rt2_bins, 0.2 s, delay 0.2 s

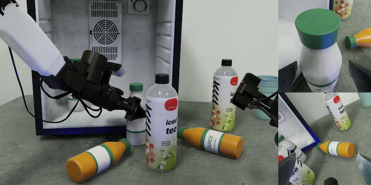R 231 -248 178, 94 27 -22, 12 -85 -51, 88. L 426 27 96, 63 -59 -51, -68 -73 0, 77. Camera -339 -108 346, 96 15 -25, 16 -99 0

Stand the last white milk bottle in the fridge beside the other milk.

0 128 128 128 128 128 128 0 130 127 127 128 128 128 28
